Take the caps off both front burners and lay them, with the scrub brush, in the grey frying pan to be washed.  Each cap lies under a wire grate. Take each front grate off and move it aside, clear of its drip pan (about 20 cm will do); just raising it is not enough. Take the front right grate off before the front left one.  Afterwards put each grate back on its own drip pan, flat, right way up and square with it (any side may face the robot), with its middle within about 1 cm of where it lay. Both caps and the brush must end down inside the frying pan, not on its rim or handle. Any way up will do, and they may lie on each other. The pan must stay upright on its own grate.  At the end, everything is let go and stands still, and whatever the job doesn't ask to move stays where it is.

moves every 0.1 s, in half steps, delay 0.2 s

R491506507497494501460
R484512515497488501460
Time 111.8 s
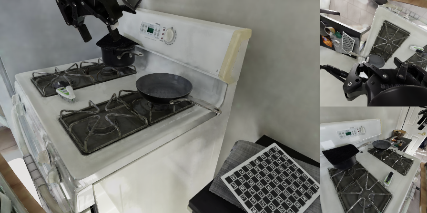C532 R474536376529594516415517550088e373471277

R467522532495476502463
R451530546492466504473
R440536557490460505482
R438540562490456505492
R437542566492456505500
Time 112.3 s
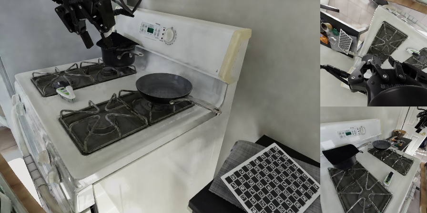C532 R468539380525595515409518538048e376470277

R437542566492456505500
R437542566491454507500
R438540564491454507500
R439540567491454507500
R439538567491456507500
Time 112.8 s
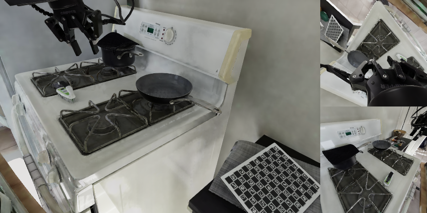C532 R457547391518597514402517512048e385466278

R438536569491456507500
R440534569491456507500
R439534571491454507500
R441534572491454507500
R439536573489454507500
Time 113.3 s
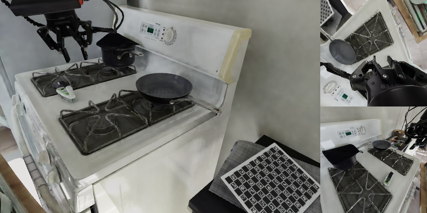C532 R445555401512599512402514484048e394460285

R439536573489456507500
R439536573489456507500
R439538573491456507500
R439538573491456507500
R439538573490456509500
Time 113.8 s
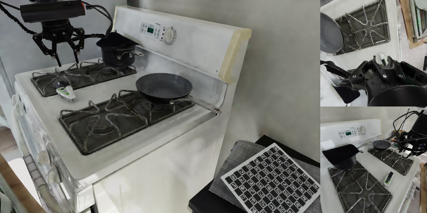C532 R434562411507600507410509458048e401456297

R443536568488454508500
R448534566488452508500
R457536557491462507500
R465538549493474506500
R473536539498484506500
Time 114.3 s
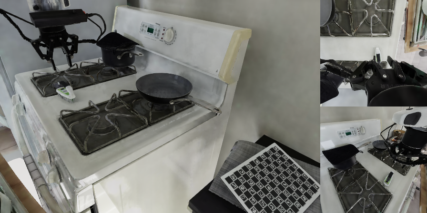C532 R424570420502600501424502435048e406453311

R480526531500490504500
R485522522501494503500
R489518519
R490516515
R490516515
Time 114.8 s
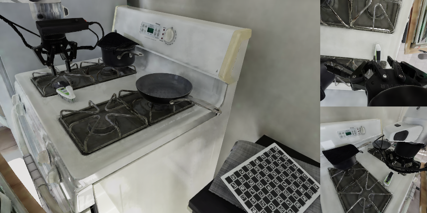C532 R421576424501600499428500430048e407453320

R491516514
R491516512
R492516510
R493512508
R493506508
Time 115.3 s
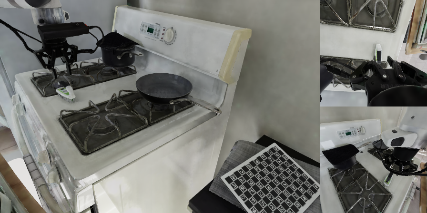C532 R421579425501600499428500430048e408453323

R493502506
R493498506
R493498506
R493498506
R492498504
R493498502
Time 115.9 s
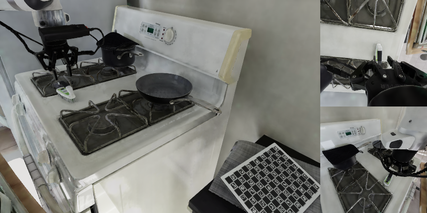C532 R421580425501600499429500430048e408453324

R496500500
hold
hold
hold
hold
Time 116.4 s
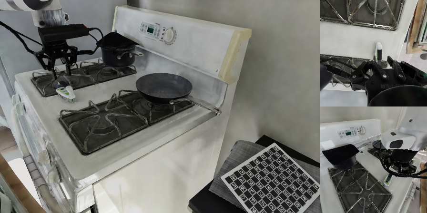C532 R420580426500600500429500430048e408453324

R500510500500496500500
R501518503500490500500
R501532503500486500500
R502542505499484502500
R502544505499484502500
R502536505497488501500
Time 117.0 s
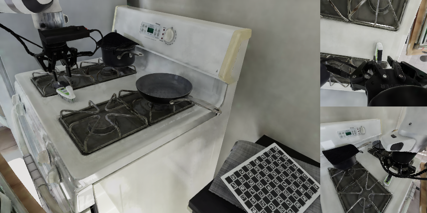C532 R420583426500600501433501425048e408454326

R502528505498494499500
R505524504
R505520504
R503522503
R503518503
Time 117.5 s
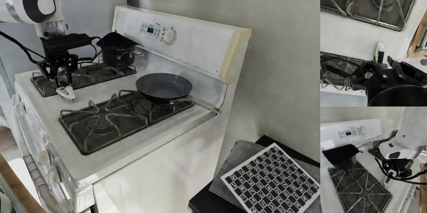C532 R420588426500600500437500422048e409454330

R504518501
R504516501
R504512501
R504508501
R504506501
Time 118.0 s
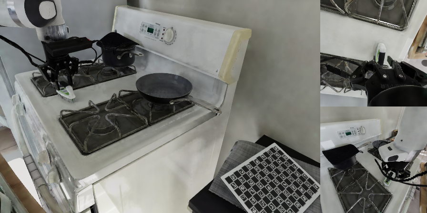C532 R420591426500600500437500422048e409455332

R504504501
R504502501
R504502501
R504500501
R504500501
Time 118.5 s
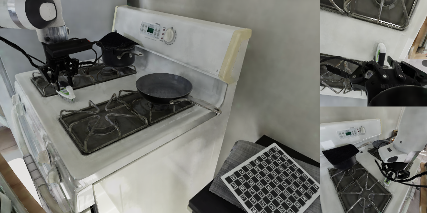C532 R420592426500600500437500422048e409455333

R504500501
R506500502
R504500501
R503500503
hold
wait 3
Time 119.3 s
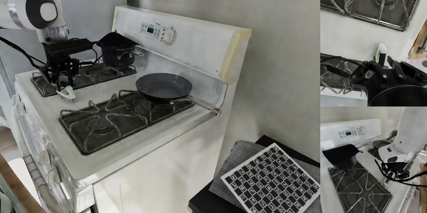C532 R420592427500600500437500422048e409455333

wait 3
R501498498500500500460
R501498498500500500460
R501498498500500500460
R499498497500500500467
R499498497500500500476
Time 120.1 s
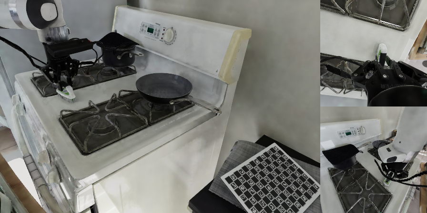C532 R420592427500600500437500422026e409455333

R499498497500500500484
R499498497500500500486
R499498497500500500486
R499498497500500500486
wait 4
R501486498
R501472498
R503444497
R506418496
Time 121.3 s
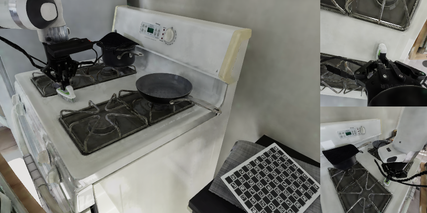C532 R420591427500600500437500422017e409455332

R528412493500502500490
R548414490500506500490
R573436487499508502490
R591456485497508501490
R599470486497508501490
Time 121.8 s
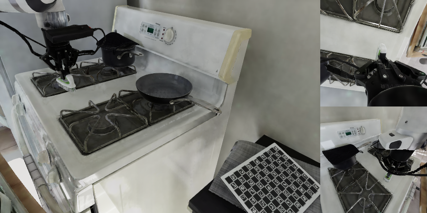C532 R425578427500600502435501424017e409453325

R601478486496508500490
R598478490496506500490
R597478491496506500490
R596478493497506501490
R598480494497506501490
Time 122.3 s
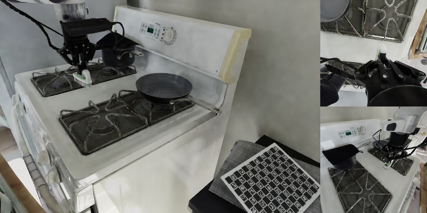C532 R443574424501600501430501429017e410453322

R600482495496508500490
R600486495495508502490
R601488497495508502490
R601490499495506502490
R601492504495506502490
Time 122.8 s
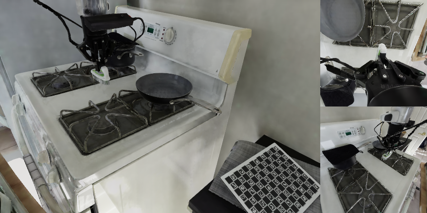C532 R460569422501600502425502434017e413454323

R600494505495506502490
R602496508497508503490
R601498510497508503490
R602500512497506503490
R599502516496506505490
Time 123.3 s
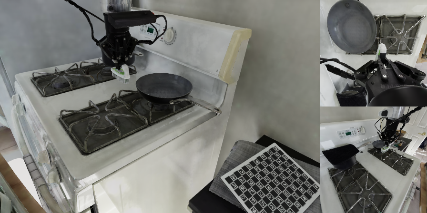C532 R478567421502600501420502440017e417455328

R598504517498506506490
R599506522497508507490
R598508524499508508490
R599508526499508508490
R599510526499508508490
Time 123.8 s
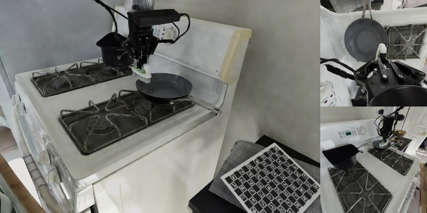C532 R497566421503600500417503445017e422457336

R599510526500508506490
R596518527500508506490
R590526527502508507490
R566526524501506509490
R544542521501502509490
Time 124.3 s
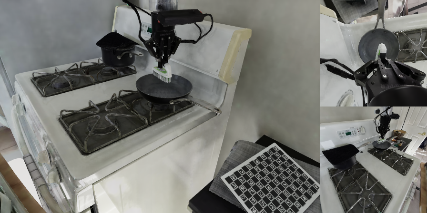C532 R514566423504600500413503451017e429461344

R525550520501498509490
R515554518502498507490
R511542517502498507490
R511538517504498506490
R510534519507498505490
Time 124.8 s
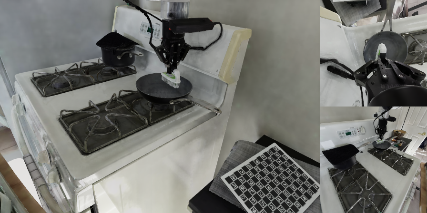C532 R519573424502600497412500452017e433465350

R509534516507498505490
R509534516507498505490
R507534515507498505490
R506536517507498503490
R504536517507498503490
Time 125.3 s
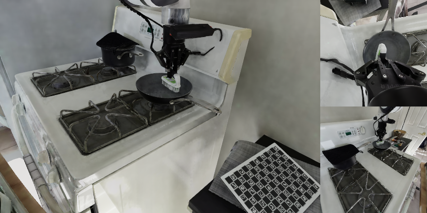C532 R520576424501600497412500452017e434467352

R503532516507498505490
R501526513507498505490
R501520513507498505490
R501516515507498505490
R501516515507498505490
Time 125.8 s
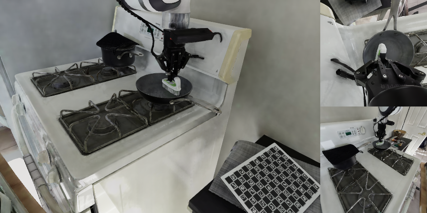C532 R520579424501600497412500452017e435468353

R501516515507498505529
R502514511506498502529
R504510508504498501528
R502506505502498501519
R500502504500500500510
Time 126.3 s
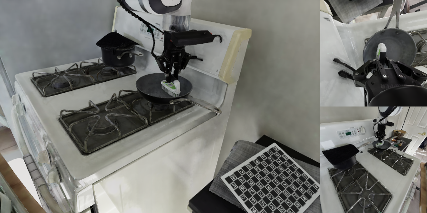C532 R520580425500600500412500452035e436468353

hold
hold
hold
hold
hold
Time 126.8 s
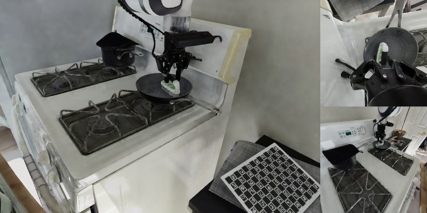C532 R521581426500600500413500451045e436469354

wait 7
R499486497
R501474498
R490450492
R478430483
R459440468497512501540
R442454455497526501540
R424478440497536501540
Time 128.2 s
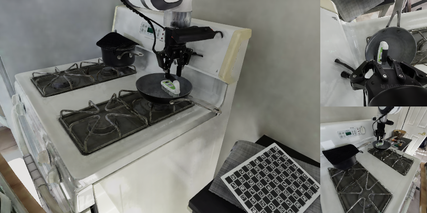C532 R520575427500600501412501453048e435467352

R411498429497538501531
R405506424497538501522
R405508424499540497514
R404508426499540497505
R404508426501540496500
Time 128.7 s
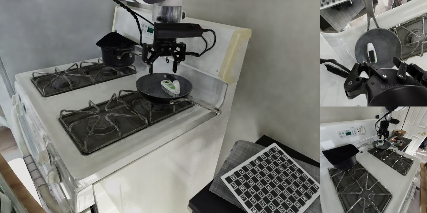C532 R508574419498600499403498476088e429461344

R406506426501538496500
R406506426501538496500
R405506428501538496500
R404506430504540495500
R404506432504540495500
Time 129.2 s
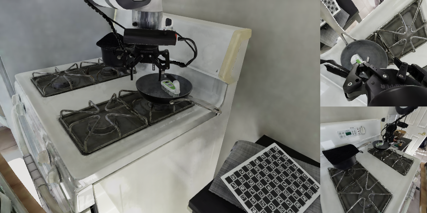C532 R494577409498600498400498503088e422456333

R403506434504538495500
R403506434504538495500
R405506435504538495500
R407506433504540495500
R415506436504538495500
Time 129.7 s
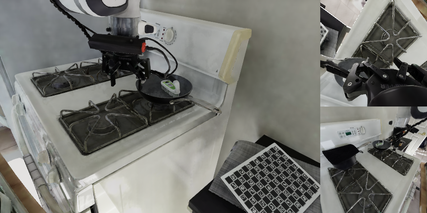C532 R478580400498600498404498529088e415454321

R439502447504528495500
R451510454502522494500
R462516460502518494500
R466522464502514494500
R477526470502508494500
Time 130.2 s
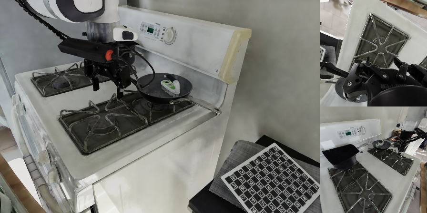C532 R467582393497600499412498548088e410453312

R486524475502504494500
R491522479
R494520483
R495520485
R496516488
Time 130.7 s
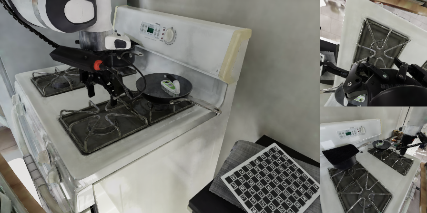C532 R464587390498600500414498551088e409453311

R498518489
R500520489
R500516489
R500512489
R502508490
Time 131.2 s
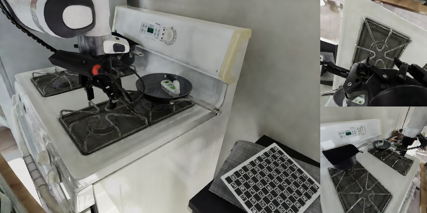C532 R463589390498600500414498552088e409453312

R501506492
R501506492
R499504491
R498502493
R500500496
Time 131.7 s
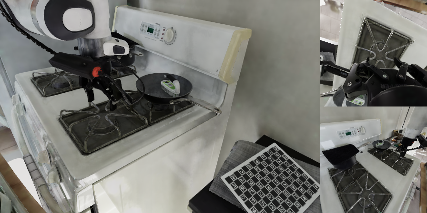C532 R464590389499600500414499551088e409453312

hold
hold
R498496499
R498496499
R498496499
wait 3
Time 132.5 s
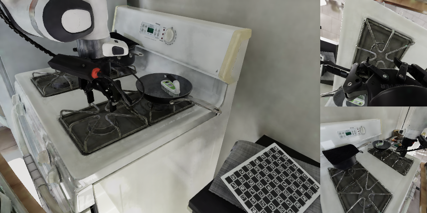C532 R464590389500600500414500551088e409453312

hold
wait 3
R502510501
R501518503
R501528503
R502536505
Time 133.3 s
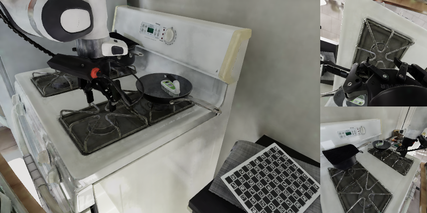C532 R463590388500600500414500551088e409453312

R504538506
R504536506
R504534506
R504532508
R504526508
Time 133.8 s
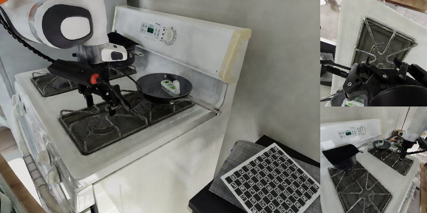C532 R463594388500600500414500551088e410453315

R504524508
R504524508
R504520508
R502518507
R502514507
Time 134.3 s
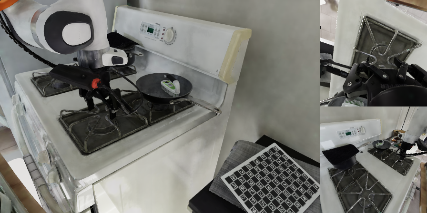C532 R463597388500600500414500551088e412453317

R502512507
R502510507
R502510507
R502510507
R502508507
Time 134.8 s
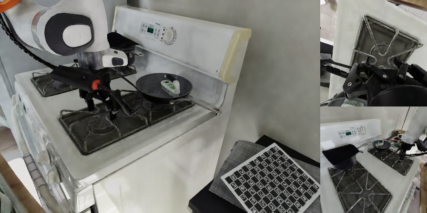C532 R463598388501600500414500551088e412453319

R500504506
R500500506
R502498507
R500496504
hold
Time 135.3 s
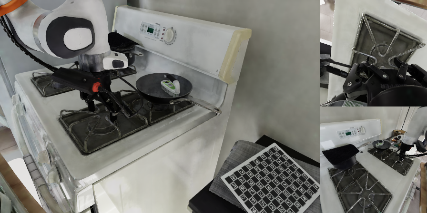C532 R463599389500600500414500551088e413453320

hold
hold
hold
hold
hold
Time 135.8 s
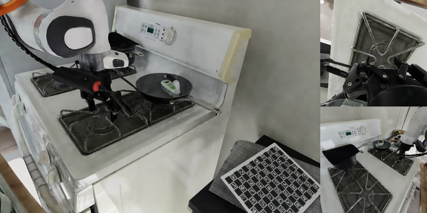C532 R463599389500600500414500551088e413453320

R499498497500500500462
R499498497500500500462
R499498497500500500465
R499498497500500500475
R501498498500500500482
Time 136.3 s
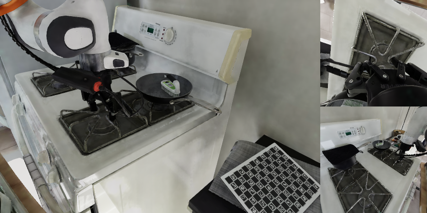C532 R463599389500600500414500551068e413453320

R501498498500500500482
R501498498500500500482
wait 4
R499486497
R499472497
R497444497
R495416496
R484400509
R475394523
